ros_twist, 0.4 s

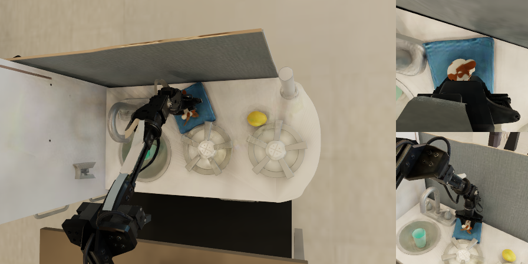R 425 15 36, 5 3 -100, 30 -95 -1, 22. Camera 353 -246 732, 2 31 -95, 2 -95 -31

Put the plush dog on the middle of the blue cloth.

twist: {linear: {x: 0.001, y: 0.002, z: -0.019}, angular: {x: 0.00, y: -0.01, z: 0.00}}
gripper: {position: 0.020}
